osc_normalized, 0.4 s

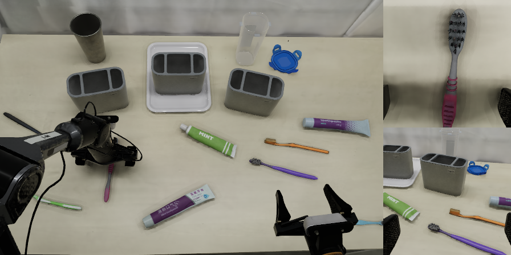R 177 -277 189, 95 13 -29, 15 -99 4, 99. L 294 181 14, 1 0 -100, 1 -100 0, 99. Camera 0 -8 879, 43 -3 -90, 2 -100 5

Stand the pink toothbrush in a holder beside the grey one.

[0.000, 0.000, 0.000, 0.000, 0.000, 0.000, -1.00, 0.003, -0.027, 0.002, -0.001, 0.003, -0.052, -0.16]
